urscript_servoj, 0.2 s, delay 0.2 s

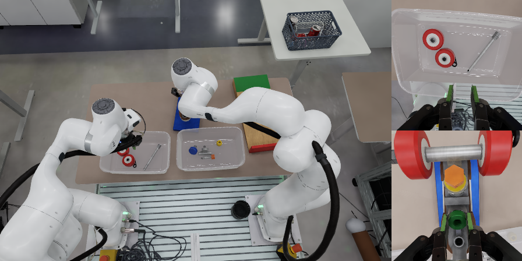R joints 11 12 36 -103 -22 120 67, 501 11 197, 26 -4 -97, -16 -99 0, 29. L joints -17 -52 -10 -155 -8 104 -18, 254 269 199, 0 0 -100, 0 -100 0, 30. Camera -146 5 1179, 43 -3 -90, -5 -100 1
servoj([0.1919, 0.2138, 0.6198, -1.7935, -0.3878, 2.1028, 1.1685]) # right
rq_move(169) # right
servoj([-0.2896, -0.9021, -0.1760, -2.7070, -0.1399, 1.8200, -0.3154]) # left
rq_move(169) # left

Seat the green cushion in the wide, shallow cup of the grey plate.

servoj([0.1927, 0.2137, 0.6184, -1.8080, -0.3921, 2.1197, 1.1768]) # right
rq_move(255) # right
rq_move(168) # left
